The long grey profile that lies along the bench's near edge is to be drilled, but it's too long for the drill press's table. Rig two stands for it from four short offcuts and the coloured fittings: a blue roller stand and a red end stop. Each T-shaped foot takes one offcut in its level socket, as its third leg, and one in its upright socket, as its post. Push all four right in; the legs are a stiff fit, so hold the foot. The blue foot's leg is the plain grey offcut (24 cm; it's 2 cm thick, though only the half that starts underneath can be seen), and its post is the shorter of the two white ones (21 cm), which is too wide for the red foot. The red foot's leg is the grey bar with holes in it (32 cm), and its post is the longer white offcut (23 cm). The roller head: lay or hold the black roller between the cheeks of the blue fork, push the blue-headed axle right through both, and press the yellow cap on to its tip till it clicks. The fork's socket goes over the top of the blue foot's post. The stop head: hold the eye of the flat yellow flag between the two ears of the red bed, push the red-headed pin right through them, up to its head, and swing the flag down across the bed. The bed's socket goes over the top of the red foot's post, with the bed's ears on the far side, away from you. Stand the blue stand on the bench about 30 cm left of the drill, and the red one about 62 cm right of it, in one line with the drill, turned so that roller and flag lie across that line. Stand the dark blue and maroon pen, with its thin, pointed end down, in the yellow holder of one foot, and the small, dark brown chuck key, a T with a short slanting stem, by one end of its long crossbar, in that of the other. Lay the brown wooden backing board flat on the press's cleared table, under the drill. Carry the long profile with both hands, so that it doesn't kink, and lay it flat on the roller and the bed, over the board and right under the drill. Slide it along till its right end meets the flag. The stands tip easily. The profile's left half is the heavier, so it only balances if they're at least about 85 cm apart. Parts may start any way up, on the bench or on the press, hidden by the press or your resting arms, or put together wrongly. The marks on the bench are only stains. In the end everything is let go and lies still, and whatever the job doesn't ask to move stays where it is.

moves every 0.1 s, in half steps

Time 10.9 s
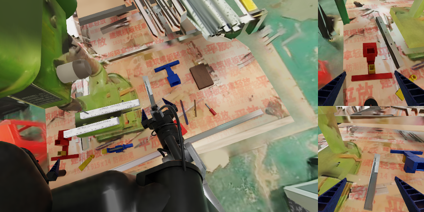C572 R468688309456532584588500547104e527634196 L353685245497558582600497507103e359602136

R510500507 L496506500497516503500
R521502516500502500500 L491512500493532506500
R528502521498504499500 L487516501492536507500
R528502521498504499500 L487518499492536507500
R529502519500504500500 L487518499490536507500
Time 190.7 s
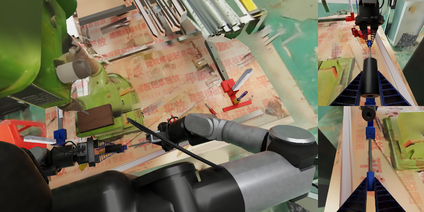C572 R466701266426565483478500598016e558608248 L430687257592535519520499402032e336621199

L503502503
hold
hold
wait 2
L498504499
L496506500
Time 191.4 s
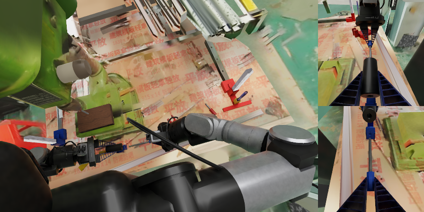C572 R466701266426565483478500598016e558608248 L430688258592534519521499402032e337622199

L496508500
L496508500
L498506499
hold
hold
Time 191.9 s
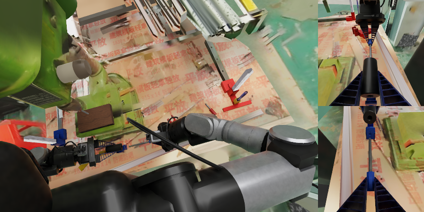C572 R466701266426565483478500598016e558608248 L429689258592534520521499402032e337623199

hold
L500504500
L500508500
L498510499
L498508499
L500508500
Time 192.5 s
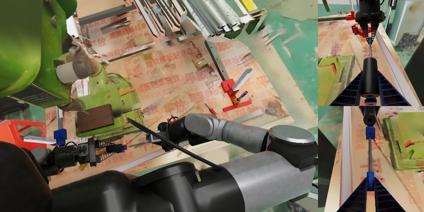C572 R466701266426565483478500598016e558608248 L429691258592534520521500402032e338624199

L500510500
L500510500
L499508502
L500508500
L500510500
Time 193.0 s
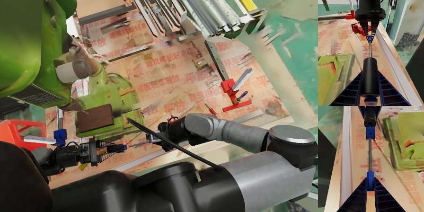C572 R466701266426565483478500598016e558608248 L429693258592534520521500402032e339625199

L500510500
L499508502
L500508500
L498510499
L498510499
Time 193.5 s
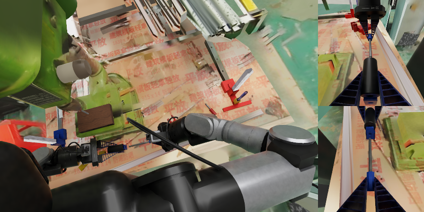C572 R466701266426565483478500598016e558608248 L429696258592534519521500402032e341627199

L500508500
L500508500
L500510500
L500510500
L500508500
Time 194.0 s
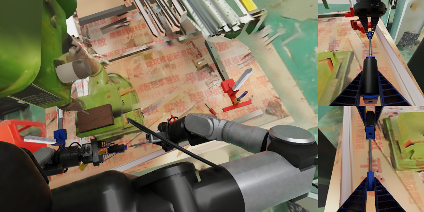C572 R466701266426565483478500598016e558608248 L429698257592534519521500402032e342628199

L500508500
L499508502
L500510500
L498508499
L498504499
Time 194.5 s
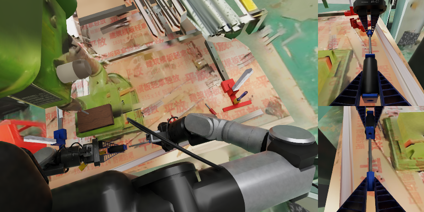C572 R466701266426565483478500598016e558608248 L429700257592534519521499402032e343629199

hold
hold
hold
L500500500500500500531
L500500500500500500531
L500500500500500500526
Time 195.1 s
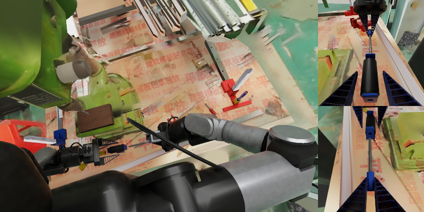C572 R466701266426565483478500598016e558608248 L429700257592534520521499402057e343629199

L500500500500500500507
hold
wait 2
L474490495
L446480489
L453486492
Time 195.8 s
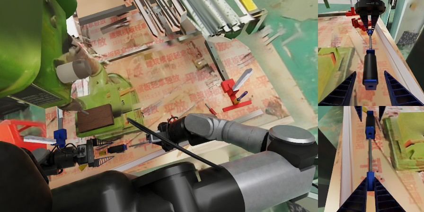C572 R466701266426565483478500598016e558608248 L422698256592534520521499402061e340626197

L456494491499500508500
L441498485498502514500
L446500489498502514500
L453506492496500518500
L451512491496500523500
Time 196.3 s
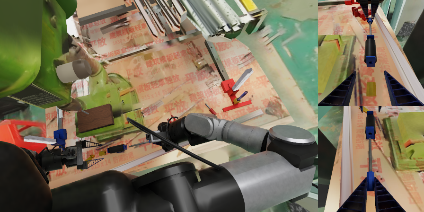C572 R466701266426565483478500598016e558608248 L410698254587545519521499402061e334619195

L453512488496502523500
L476504494499502513500
L482504496499502508491
L478508495498500510491
L476506496499500513494
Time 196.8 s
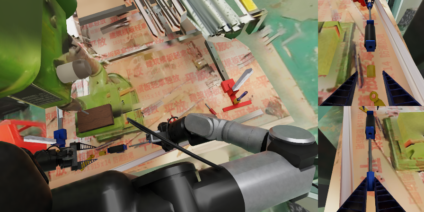C572 R466701266426565483478500598016e558608248 L401701252580558517521500402053e331612195

L483504494498502510500
L486502498499502506500
L487502499499500506500
L488504497
L491502496500500504500
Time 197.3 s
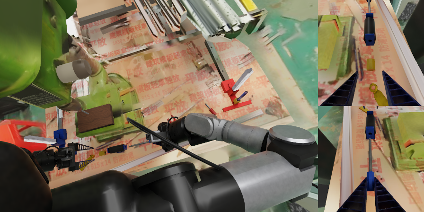C572 R466701266426565483478500598016e558608248 L398702251577562516520500402052e329610196

L488502497
L491502496498500505500
L494502499
hold
hold
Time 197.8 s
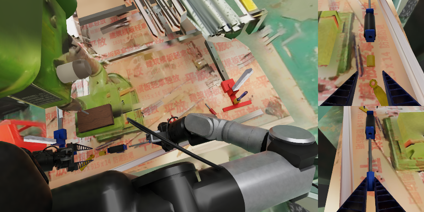C572 R466701266426565483478500598016e558608248 L396703251575564516521500402052e329608196

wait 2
R500500500501502498490 L514514502
L531528503
L535530505
L526526505
L524522506
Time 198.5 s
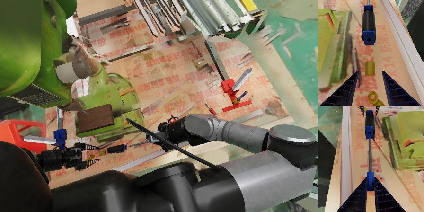C572 R466701266426566484479500598016e558607248 L403709252575564516521500402052e331614199

R499500497502500501490 L524522504
L514514504502500501460
L504504502500500500460
R500500500502502501490 L499484502500500500461
L497470501500500500479
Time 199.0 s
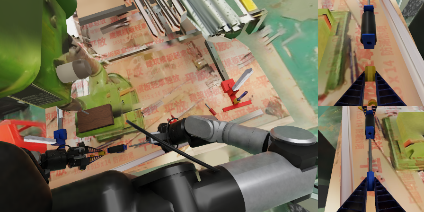C572 R466701265426565485479499598016e558607248 L405709252575564516521500402022e332615200

L500472500502500501479
L506478501500500500479
L511482500
L510484502
L509488500
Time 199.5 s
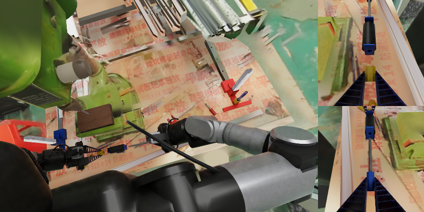C572 R466701265426565485480499598016e558607248 L407704252575564516521500402022e330611200

L506490501
L504490502
L504490502
L506490501
L506492501
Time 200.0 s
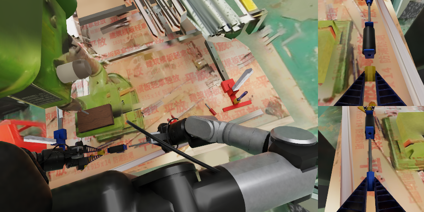C572 R466701265426565485480499598016e558607248 L408702253575564516521500402022e330609201

L502496501
hold
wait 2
R492498499 L510500502
R485498495 L517500506502502501490
R483498494500502500490 L520498505
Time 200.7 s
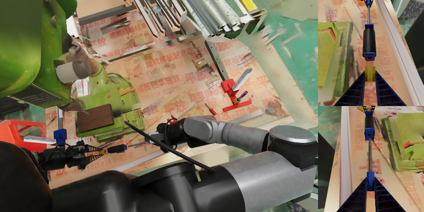C572 R465701265426566486480498598016e558607248 L410701253575565516520500402022e330609202

R489500495 L512498503
R495500496 L511498500
L513498501
L514498502499502502490
L512500503
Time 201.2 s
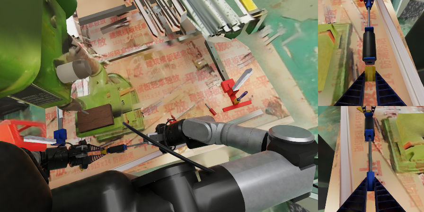C572 R464701265426566486481498598016e558607248 L412701254574566515520500402022e330609204

L514498504
L511500500
L508498501
L504500500
hold
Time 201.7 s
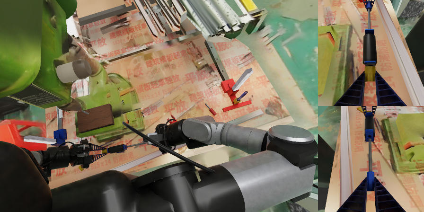C572 R463701265426566486481499598016e558608248 L414701254574566515520500402022e331609206

hold
R494500499
R488500497
R486498496
R486498496
R484498497
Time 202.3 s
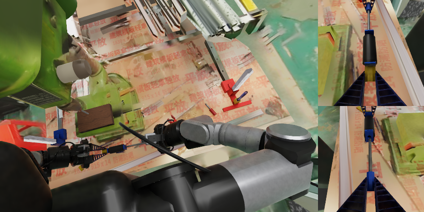C572 R462702265426566487481499598016e557608249 L414701254574566515519500402022e331609206

R480496495
R500500500500500500490 L504498500
R500500500 L506496501
L506496501
L504496500
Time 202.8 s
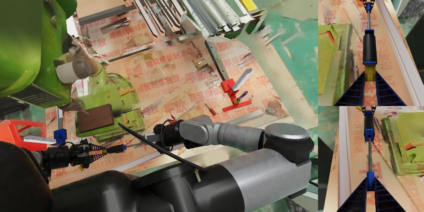C572 R461702265427567487481499598016e557609250 L413702254574566515520501402022e331609206

R492496499 L504496500
R486496496 L504498500
R485494495 L504498500
R481492494500498504490 L506496501
R477490492499498506490 L507496499
